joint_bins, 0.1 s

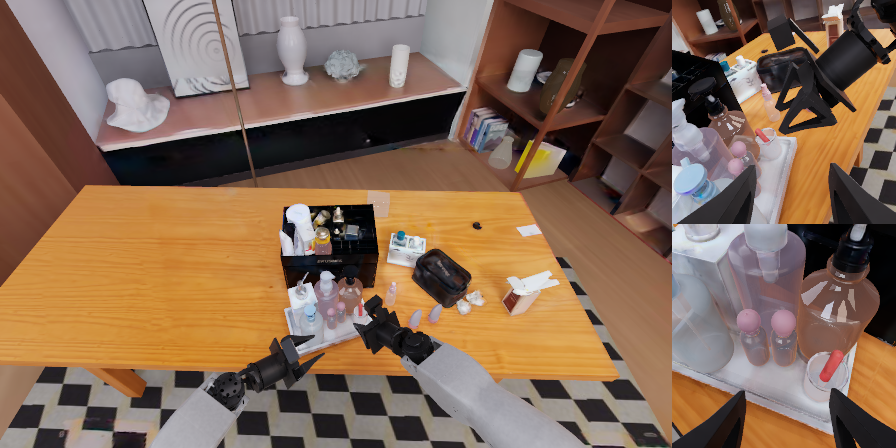R joints -15 -24 49 72 -28 -10 4, 591 -11 141, 64 54 -54, 63 -77 -1, 51. L joints -6 34 -27 -89 10 -17 29, 479 114 230, 54 -81 -24, -84 -50 -21, 44. Torso joints -30. Base. Camera 158 61 999, 68 1 -73, 0 -100 0

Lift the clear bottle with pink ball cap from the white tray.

125 132 129 122 129 130 128 145 128 128 128 128 128 128 128 129 128 128 128 128
